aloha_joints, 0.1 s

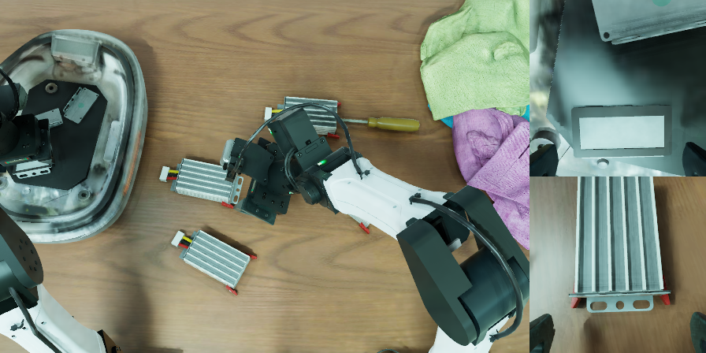R joints 35 111 61 -11 -25 -35, 319 52 39, 14 61 -78, 97 -24 -1, 83. L joints 24 113 94 -72 1 15, 337 408 110, 0 -1 -100, 19 -98 0, 75. Camera 30 27 906, 33 -1 -94, 0 -100 1
[0.422, 1.970, 1.636, -1.253, 0.021, 0.266, 0.83, 0.609, 1.930, 1.072, -0.185, -0.438, -0.606, 0.92]

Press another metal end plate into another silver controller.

[0.424, 1.979, 1.599, -1.229, 0.030, 0.253, 0.84, 0.609, 1.930, 1.072, -0.185, -0.438, -0.606, 0.93]
